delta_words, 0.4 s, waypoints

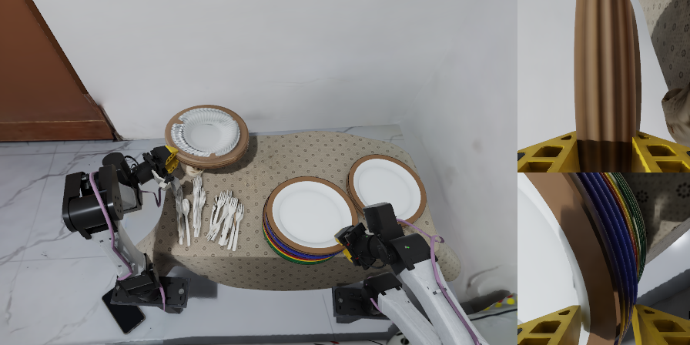R 254 854 279, -34 89 32, 55 46 -70, 33. L -242 826 553, 75 8 65, -4 100 -7, 29. Camera 965, 2 86 51, 100 -2 0

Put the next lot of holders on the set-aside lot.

R left 4 up 39 away 5 tipaway 2 tipleft 1 close 33 L right 0 tipaway 0 close 29
